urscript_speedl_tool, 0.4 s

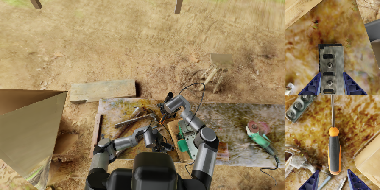R 184 1227 407, -4 99 13, 85 11 -51, 44. L 144 1284 169, 40 90 -15, -36 0 -93, 35. Camera 1327, 1 91 43, 100 -1 0

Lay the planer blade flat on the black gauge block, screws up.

speedl(in_tool([0.000, 0.000, 0.000, 0.00, 0.00, 0.00]), a=5) # right
rq_move(145) # right
speedl(in_tool([-0.006, -0.001, 0.029, 0.00, -0.01, 0.00]), a=5) # left
rq_move(255) # left
